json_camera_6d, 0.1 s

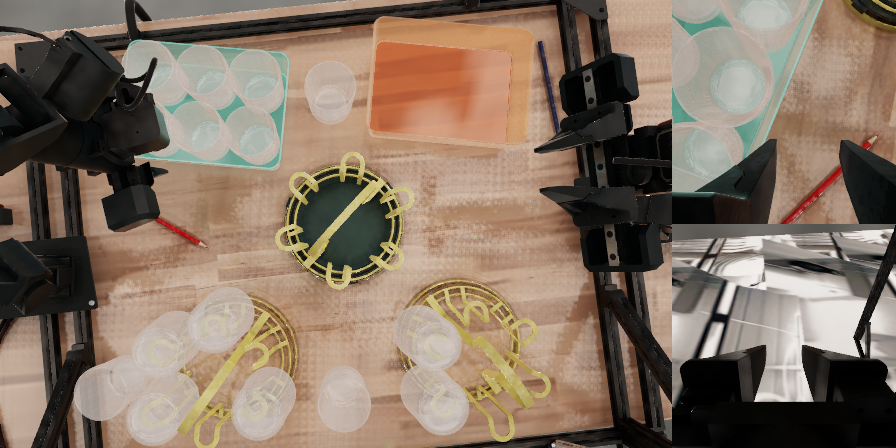R 178 -46 396, -91 8 -41, 11 99 -5, 29. L -239 -85 627, 32 2 95, 29 95 -12, 30. Camera 799, 1 -4 -100
{"right": {"position": [0.178, -0.046, 0.396], "rotation": [-0.406, 0.091, 0.909, 0.110, 0.993, -0.051], "gripper": 0.029}, "left": {"position": [-0.239, -0.085, 0.627], "rotation": [0.904, -0.310, -0.296, 0.287, 0.950, -0.120], "gripper": 0.030}}

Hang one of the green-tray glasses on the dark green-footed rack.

{"right": {"position": [0.178, -0.046, 0.396], "rotation": [-0.407, 0.091, 0.909, 0.111, 0.993, -0.050], "gripper": 0.030}, "left": {"position": [-0.248, -0.100, 0.643], "rotation": [0.894, -0.372, -0.251, 0.356, 0.928, -0.107], "gripper": 0.030}}
